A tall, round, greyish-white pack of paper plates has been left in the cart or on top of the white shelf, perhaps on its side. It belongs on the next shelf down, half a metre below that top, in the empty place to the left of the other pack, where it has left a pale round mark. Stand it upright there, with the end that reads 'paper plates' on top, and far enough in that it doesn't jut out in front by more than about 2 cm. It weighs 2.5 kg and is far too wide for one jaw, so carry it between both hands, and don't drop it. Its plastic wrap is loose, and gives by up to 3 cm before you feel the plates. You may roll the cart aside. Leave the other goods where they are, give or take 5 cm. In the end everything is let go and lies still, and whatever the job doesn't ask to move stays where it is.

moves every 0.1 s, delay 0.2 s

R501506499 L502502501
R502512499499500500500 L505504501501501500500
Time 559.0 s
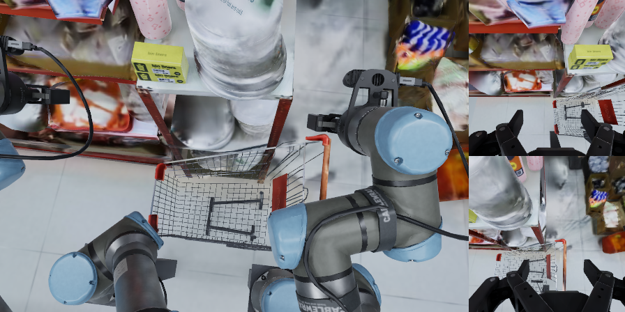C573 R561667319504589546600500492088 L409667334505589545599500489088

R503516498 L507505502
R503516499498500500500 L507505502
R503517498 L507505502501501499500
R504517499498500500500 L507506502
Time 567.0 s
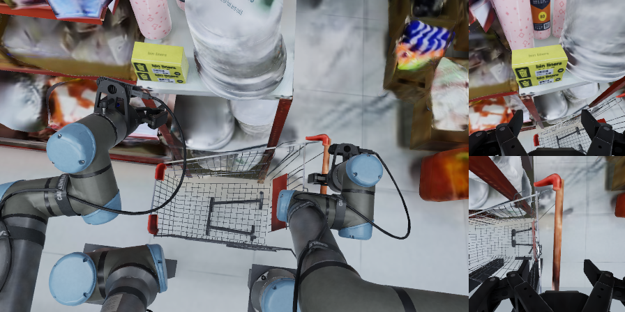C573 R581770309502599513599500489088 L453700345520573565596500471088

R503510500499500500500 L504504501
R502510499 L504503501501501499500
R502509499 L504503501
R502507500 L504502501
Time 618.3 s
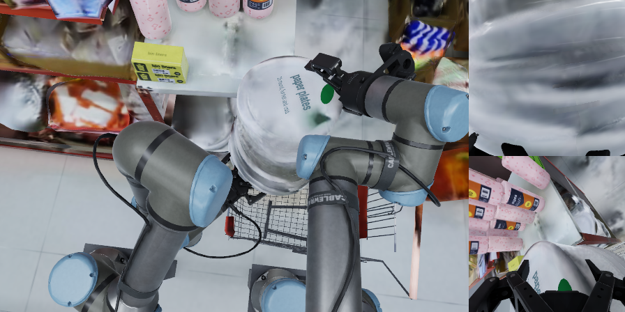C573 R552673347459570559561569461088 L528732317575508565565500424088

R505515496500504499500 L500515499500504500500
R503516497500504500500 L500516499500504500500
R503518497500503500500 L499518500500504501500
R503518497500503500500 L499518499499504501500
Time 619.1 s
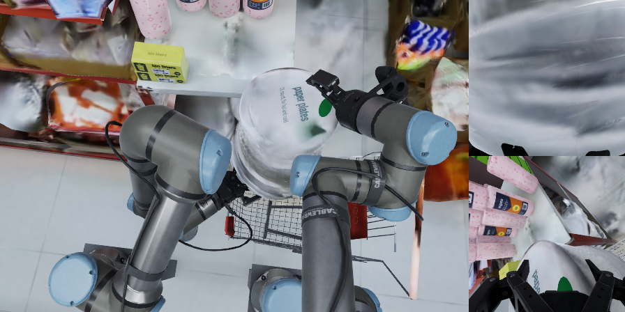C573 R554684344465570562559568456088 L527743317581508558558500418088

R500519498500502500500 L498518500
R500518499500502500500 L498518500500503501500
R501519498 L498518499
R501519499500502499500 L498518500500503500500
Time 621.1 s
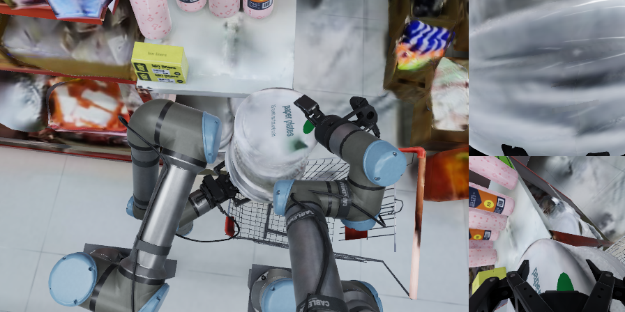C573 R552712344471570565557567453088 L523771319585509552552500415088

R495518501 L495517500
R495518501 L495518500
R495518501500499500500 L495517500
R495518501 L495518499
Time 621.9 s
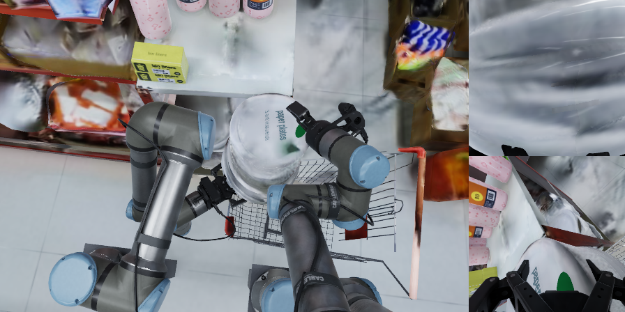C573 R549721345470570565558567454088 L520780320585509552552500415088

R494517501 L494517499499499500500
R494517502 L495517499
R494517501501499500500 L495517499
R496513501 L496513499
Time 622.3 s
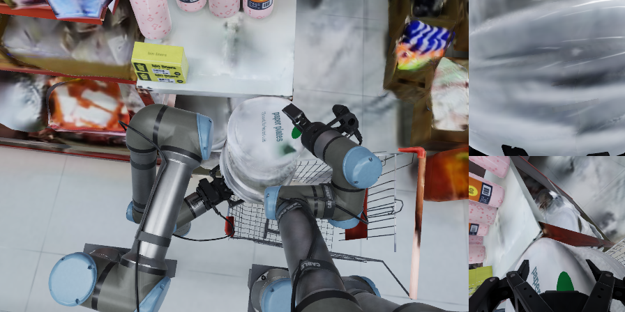C573 R547727346470570565559567456088 L518786321584508554554500416088

R495513501 L496512499500499500500
R494513501500498500500 L495513499
R492517501 L494517499499498500500
R493517501501498500500 L493517499
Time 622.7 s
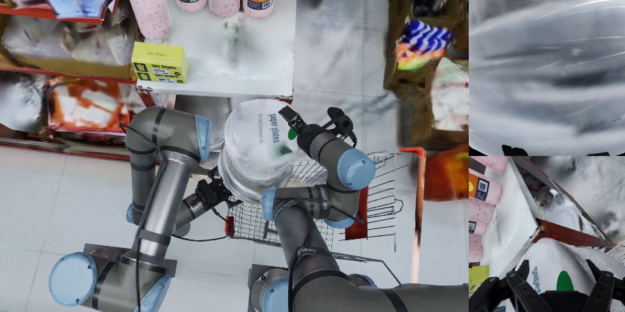C573 R545731347469569566560568457088 L517790321583508555555500416088

R493516501501498500500 L493517500499498501500
R493517501502498500500 L493516500
R495511500 L496511499
R494511501 L496512499499499500500
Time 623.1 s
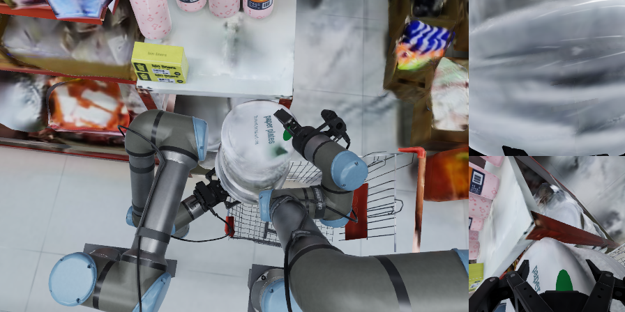C573 R542736347467568566561568459088 L514795322582509556556500417088

R494512501500499500500 L495512499
R491516502501499500500 L492516500500498500500
R491516502502498500500 L492516500
R491516502 L492516500
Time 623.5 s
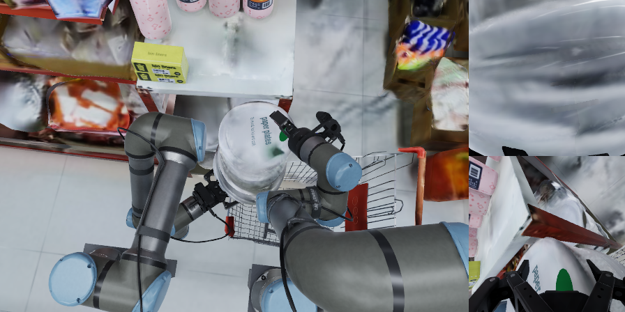C573 R540740348466567567561569462088 L513800322581509558558500418088

R492515502502498500500 L493516499499499500500
R491514502 L492515500
R491514503502499501500 L492515501
R490514503502499501500 L491515502499499500500
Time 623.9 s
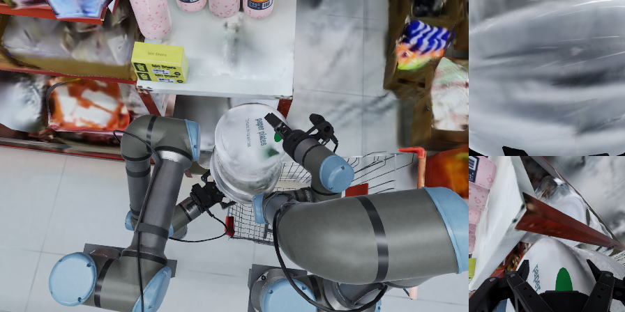C573 R536745349465565568562570465088 L510805323580508559559500419088

R491515503503499501500 L491515501
R490514503 L491515501499498500500
R491514503502499500500 L491514502
R490513504 L491514502
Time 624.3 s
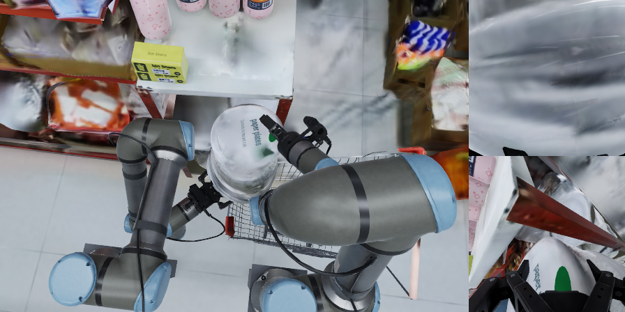C573 R533750351463562569561572468088 L507810324579508560560500420088

R490513505502499500500 L490514503
R489512505 L490514503
R490512505502499501500 L490514503
R489511505 L490513502499499500500
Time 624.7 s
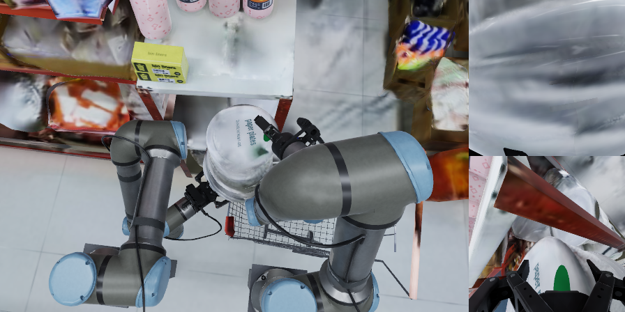C573 R529754352462561570562573470088 L503814326579508561561500421088

R490512505502500500500 L490513502
R489511505 L490513503
R489512505 L489512504
R489511506 L489512504
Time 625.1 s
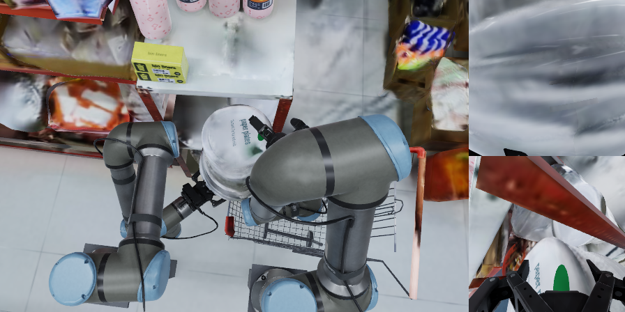C573 R525758354462559571561574472088 L499818328578508562562500422088

R489511506 L489512503
R489511506500499500500 L489512503
R489511506 L489512503
R492508504 L493509501
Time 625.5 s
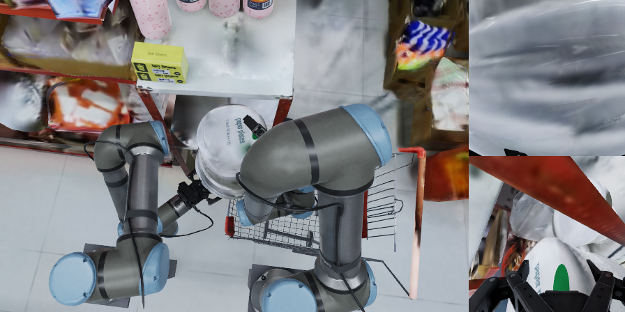C573 R521761356462559571561574472088 L495822330578508562562500422088

R492507504 L493508502
R491507505 L492508502
R488509507 L489510504
R488510507 L490511503499499500500
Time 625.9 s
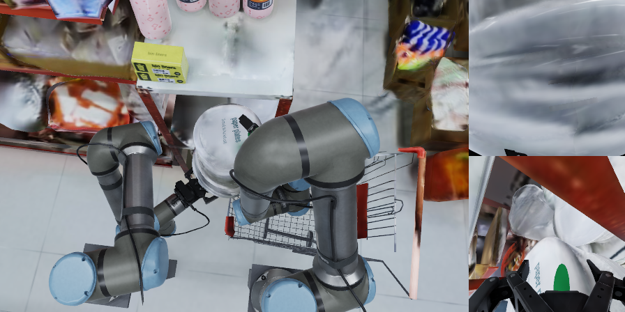C573 R518764358461559571562574473088 L491825332578508562562500422088

R489510507 L490510504
R488510507 L490510504
R491507505500499500500 L492508502
R491507505 L493508502
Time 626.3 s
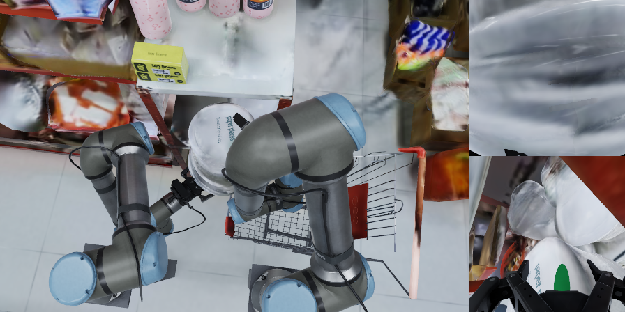C573 R513767361461558571562574473088 L487828334577508563563501422088

R490507506500498500500 L493508502499499500500
R488509507 L490509504
R488509507 L490509503
R488509507500498500500 L490508504498499499500
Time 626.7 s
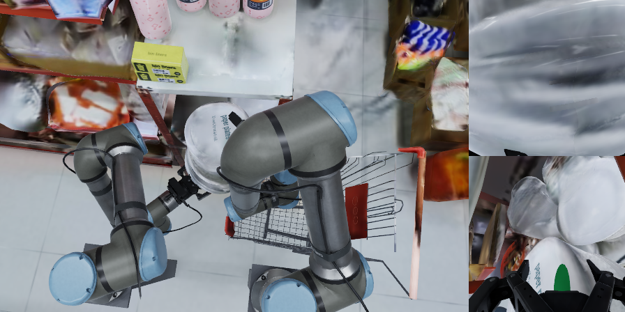C573 R509770363460558571562574474088 L484830337577508564564501423088

R488509508 L491508504
R490507506 L493507503
R490508506499499500500 L493508503499499500500
R490508507499498500500 L493508503499498500500
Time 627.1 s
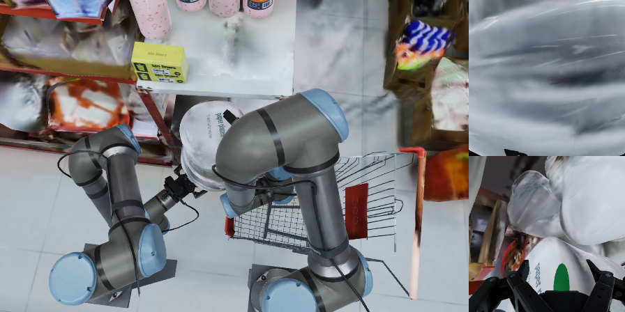C573 R505772366458558570562574475088 L480833339576508565565500424088

R488508509 L492508504
R488508508500497499500 L492508504499498499500
R489508509 L492508504
R489509509500497500500 L493508504499498499500
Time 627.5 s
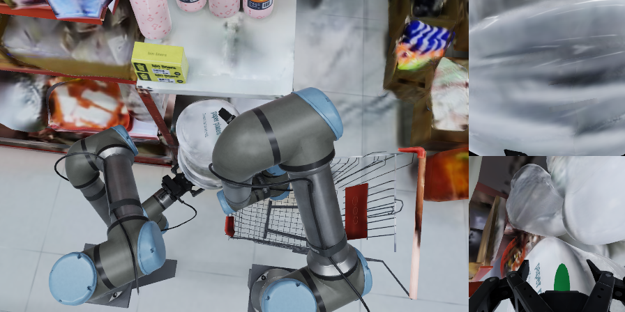C573 R501775369457558569563574476088 L476835341574509567567501426088

R493506506 L496506502
R493507506 L497506502499498500500
R493508506500498499500 L496507503
R490509509 L494508505499498499500
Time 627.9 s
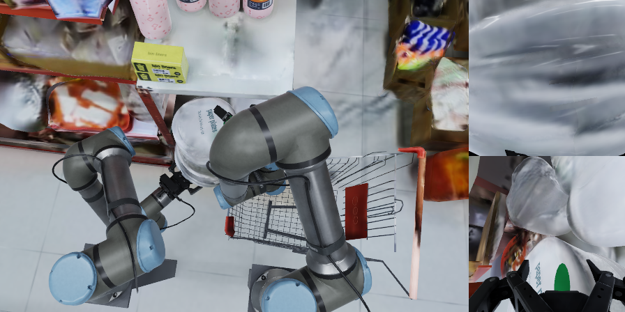C573 R497777372455558568563574478088 L473837344573508568568501427088

R491508508500497499500 L495508505
R492507508 L496507504498498499500
R495507505 L497506502
R496506504499499500500 L498506501
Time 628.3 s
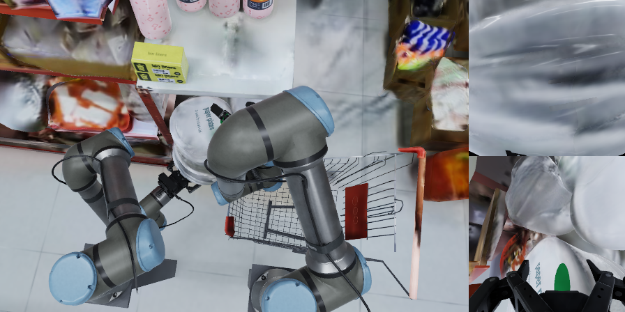C573 R494779375454558567564574480088 L471839346571508570570501429088

R496507504 L499506501499499499500
R496507505 L499506502
R497507505500499499500 L500506501
R497506504 L500506500
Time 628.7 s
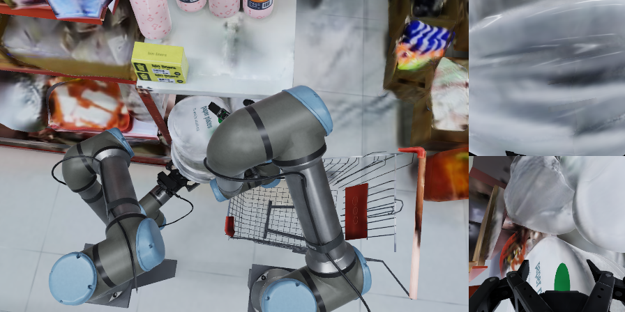C573 R492781377453559566564574480088 L469841348570509571571501430088

R497506503499498499500 L500505500499499500500
R497505503 L500505500
R498504502 L500504499
R498504502 L501504499
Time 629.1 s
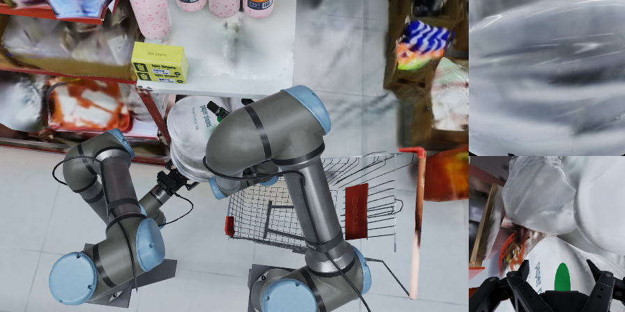C573 R491782379452559565565573481088 L468843349569509572572501431088

R499504502 L501504498
R498505502499499500500 L501504499
R499505501 L502504498
R499504501 L502503499
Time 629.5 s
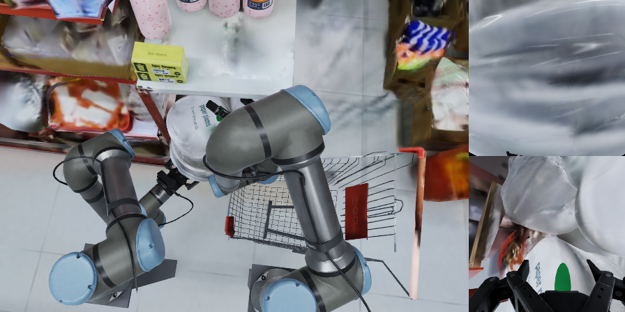C573 R490783380452560564565573481088 L468844350568509573573501431088

R499504501 L502503498499499499500
R499504501 L502503498
R499504501499499499500 L501503498
R499504500 L501503499
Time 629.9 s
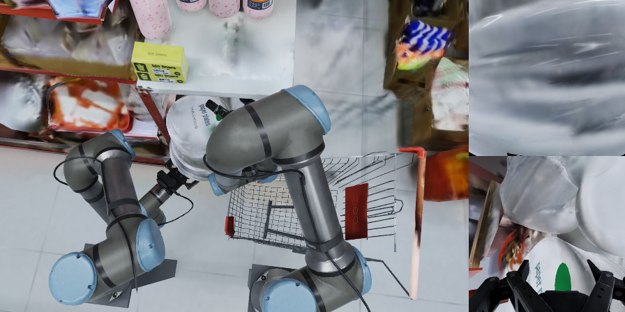C573 R490784381451560564565573481088 L468844351568509573573501432088

R499504500 L501503498
R500503501 L502503498
R499503501 L502504498
R499503501 L502504498
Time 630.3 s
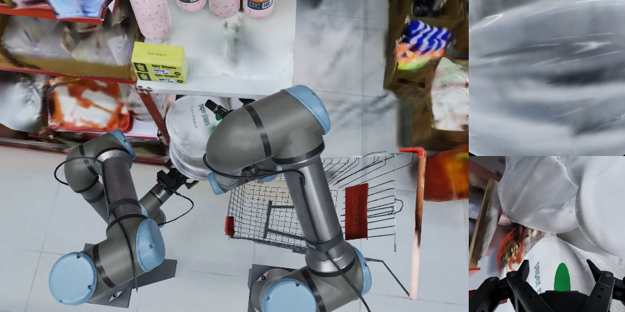C573 R489785381451561563566573481088 L467845351567508573574501432088

R499504501 L502504498
R499504501 L502503498
R500503500499499499500 L502503498
R500502499 L502502497
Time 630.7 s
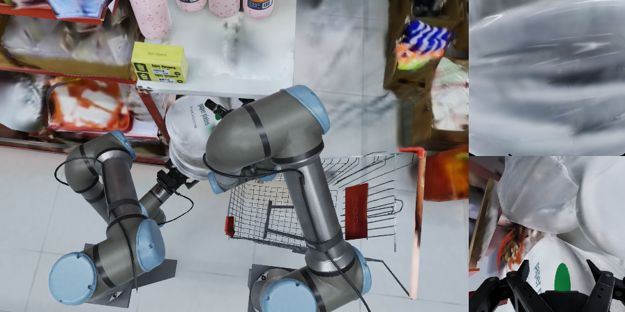C573 R489785382451561563566573481088 L467845352567508573574501432088

R500502499 L502502497
L502502497
L502502497
L502502497
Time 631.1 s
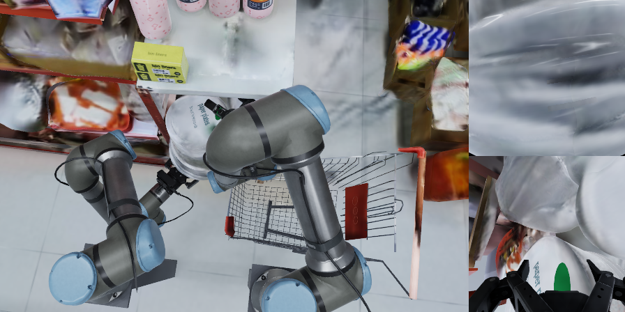C573 R489786382451562562567572481088 L467846352567508573574501432088

L502501497
L501500498
hold
hold
hold
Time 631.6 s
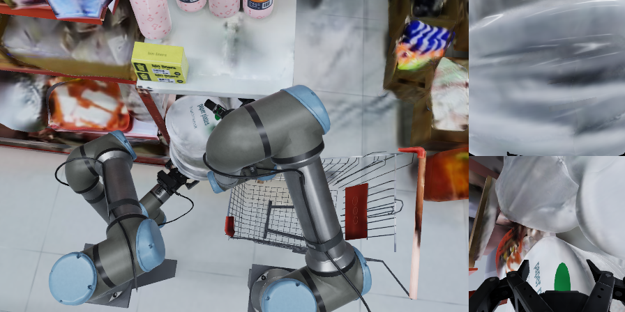C573 R489786382451562562567572481088 L467846351568509573573500432088

hold
R501503500 L501503500
R501505500 L501505500
R501508500 L501507501
R501507501 L501507501
R501508501 L501508501
R501508501 L501508501
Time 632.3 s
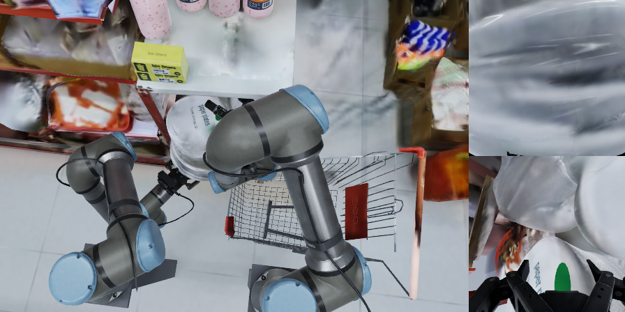C573 R489788382451561562567572481088 L468848351568509573573500432088

R501508501 L501508501
R502508501 L501508501
R503505501 L501508501
R502502501 L501509502500498500500
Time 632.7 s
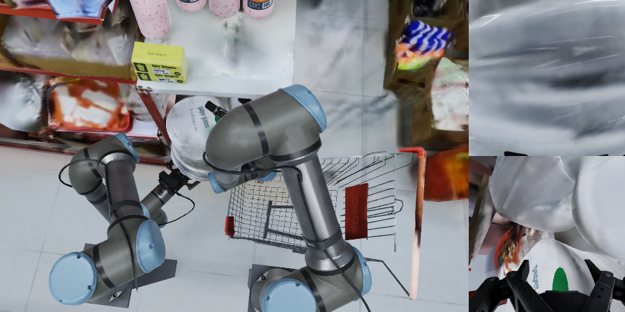C573 R489790382451561562567572481088 L468850352568509573573500432088

R503499499 L501509502
R504498497 L500509503500497500500
R507496493500501498500 L500507503
R509493491 L501506503500497499500
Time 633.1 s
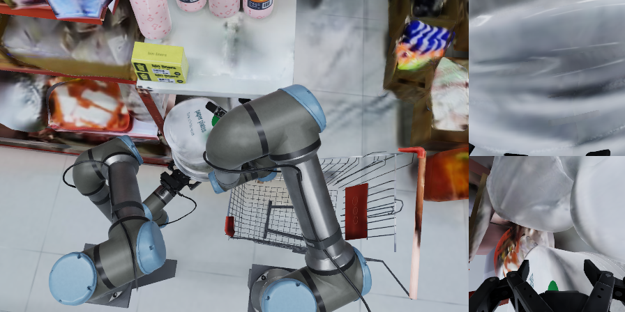C573 R489791382451562562567572481088 L469853352567508574574501433088

R509493491501501497500 L501504502
R509493491 L501503502500497499500
R510493490501500497500 L500502503500497500500
R511492488500500497500 L501502504500496500500
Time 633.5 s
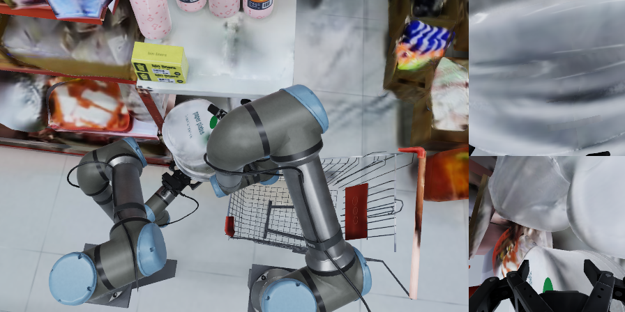C573 R492789379453562562568571481088 L469855353565508576576500435088

R510493491500500497500 L501502503500496500500
R509493491500500497500 L501501503500495499500
R510493490 L501501504500494499500
R511493488500500497500 L501501505500494499500
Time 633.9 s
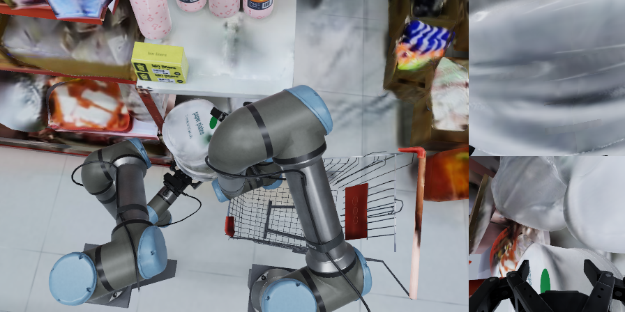C573 R495787375454564562570569481088 L470855354562508578579500438088

R510494490 L502501504500494500500
R509493490500500497500 L501501504500494500500
R509493489 L501500504501494500500
R510492487500499497500 L500500505501494499500
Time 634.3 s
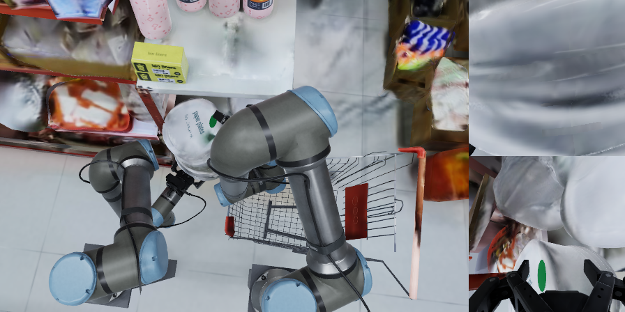C573 R498785371456565562572567482088 L470856355556507583583500444088

R509494487500498497500 L501500505501494499500
R507495492 L500501504500496500500
R506496492 L500500503500496500500
R507495490499499499500 L500500504500496500500
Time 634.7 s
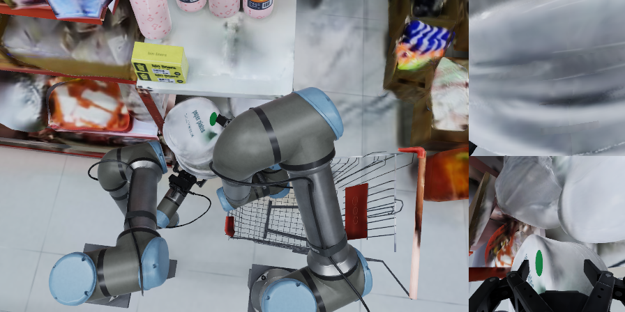C573 R501782367457566561575564483088 L471856356550506586586500450088

R508494486499497498500 L501500505500494499500
R509494486499497497500 L501499506501494500500
R507495489500498498500 L500499505501495500500
R507495488499498498500 L500499505501496500500
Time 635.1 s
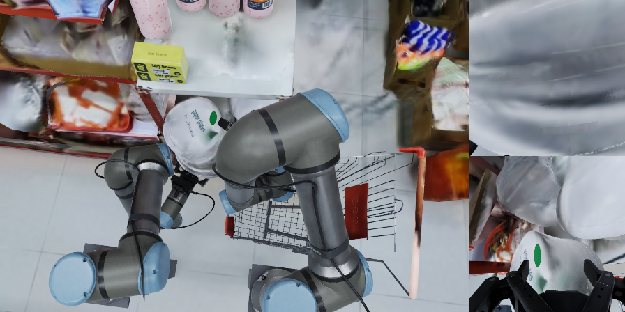C573 R503781363456568560576563485088 L472856357546506589589500454088

R507495488499497498500 L500499505500495500500
R508494485499497498500 L501500506500494500500
R508494486499497498500 L501499506500494500500
R508495487499497498500 L501499506501495499500
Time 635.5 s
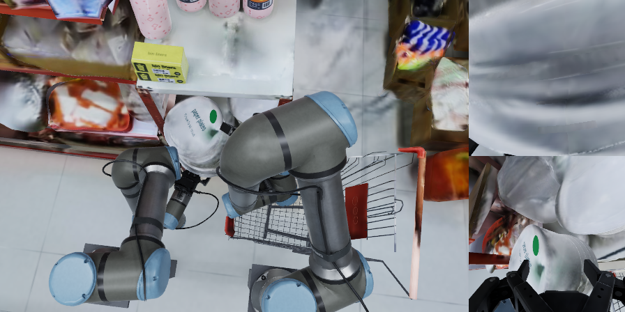C573 R505779358456569557578561487088 L472856358541506591591500459088

R508495488499497498500 L500499505501496499500
R509495488499497498500 L500500505501496499500
R509494487499497498500 L500501504500495500500
R509493487499497498500 L501501504500495500500
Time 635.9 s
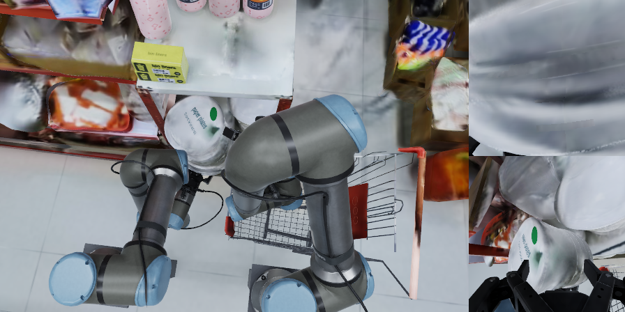C573 R507777354455571555580559489088 L473856360535505593593500465088

R508494488499497498500 L500500504500496500500
R510494489499497498500 L500500504500496500500
R511494489499496498500 L500500504500496500500
R512493488499496498500 L500500504500496500500
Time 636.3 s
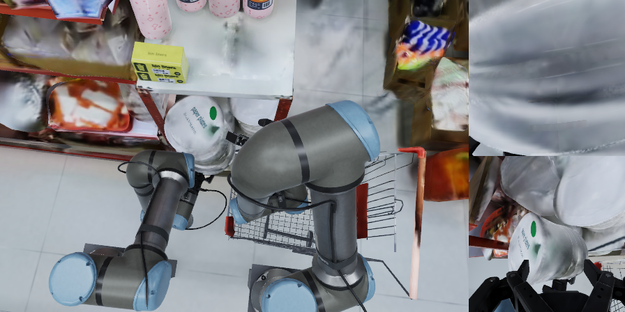C573 R510775349455572552582557492088 L474856360531504595595500469088

R511493489500496498500 L499501505500496499500
R511494489500497498500 L499501505500496499500
R512494490499497498500 L500501505500496500500
R513493491499496498500 L500501503500497500500
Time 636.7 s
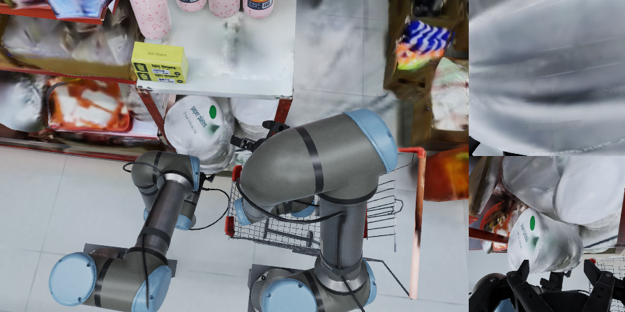C573 R514772345454574549583555496088 L474856361527504596596500473088

R514492491499496498500 L500501503500497500500
R513493491499496498500 L499501504500496500500
R513493490499497498500 L499502503499496500500
R510495494500497498500 L499501503
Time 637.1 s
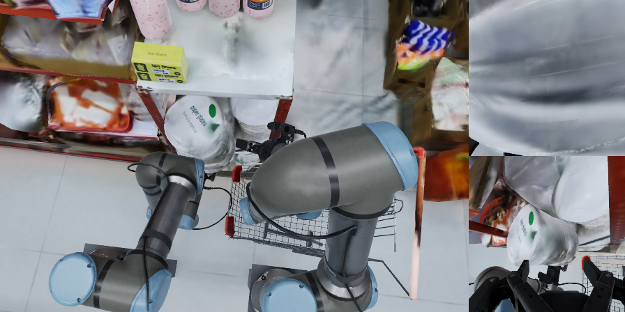C573 R518770342453575546585553500088 L474856362523504597597500477088

R510495493500497498500 L499500502
R511495494499497499500 L499500502500498500500
R514493492499497499500 L499501503
R515493492499496498500 L500501503
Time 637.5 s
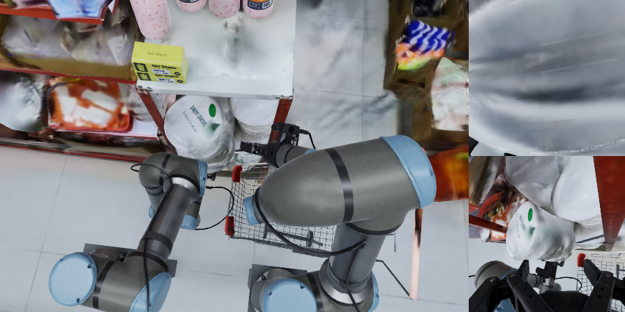C573 R521768339452577543586551503088 L474857362521504598598500479088

R514493492500496498500 L500501502500499500500
R509495495
R510496496500498499500
R511496495499497498500 L500502500
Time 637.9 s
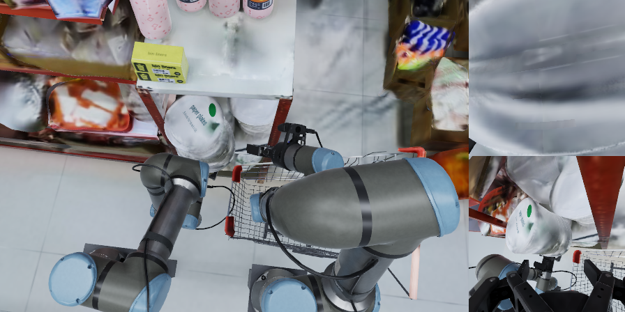C573 R526765337452578540586550507088 L474857363519504598598500481088

R516494494500496498500 L500502500
R515493494500496499500 L500503500
R513494496 L499503499
R513495497500497499500 L499504499501500499500
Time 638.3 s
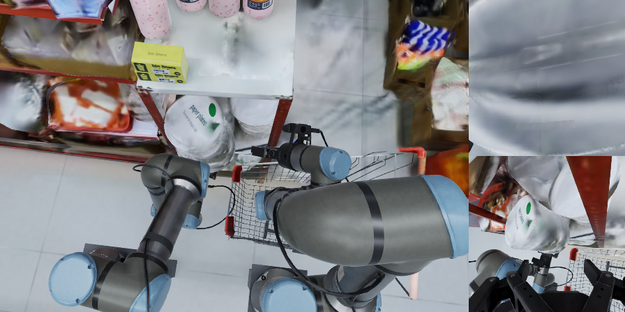C573 R530764335451579538587549510088 L474857363518504598598500481088

R514496497500497498500 L500504499
R517495497500496498500 L500504499
R516494497500497499500 L500504499
R512496498 L500503499
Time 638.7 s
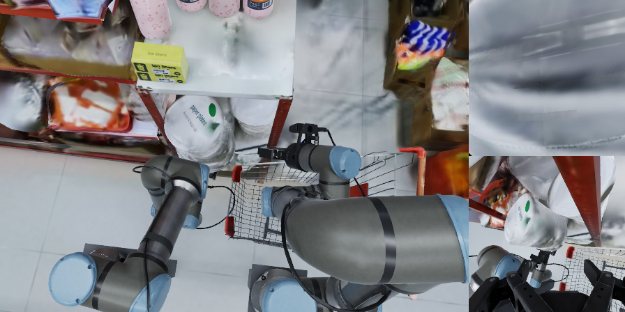C573 R535762333451579536587548514088 L474858363519503598598500481088

R511496498500498499500 L500503499
R511497498 L500503499
R514495498500497499500 L500504499
R512497498 L500504499
